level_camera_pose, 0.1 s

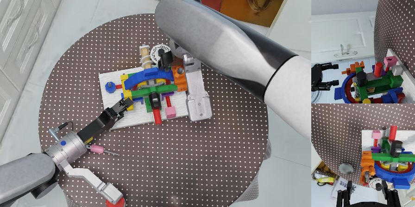R 57 871 387, 1 99 15, -98 4 -20, 60. L -67 953 317, 74 13 66, -16 99 -2, 16. Camera 1075, 0 95 32, 100 0 0
R514718347501599515402504480060 L483738329574513566484599498016

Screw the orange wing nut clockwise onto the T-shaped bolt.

R514718346499599513406504465060 L483738329574513566484599498000
